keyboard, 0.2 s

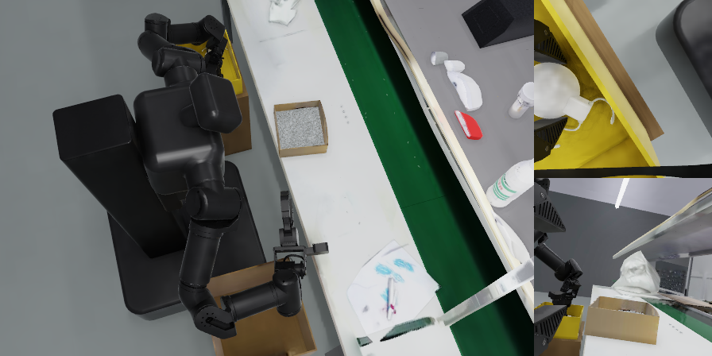R 63 1565 590, -5 -4 100, 15 99 5, 85. L -256 1895 1228, -19 98 -4, -95 -17 25, 65. Camera 1721, 0 92 38, 100 0 0

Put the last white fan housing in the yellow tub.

L> z12
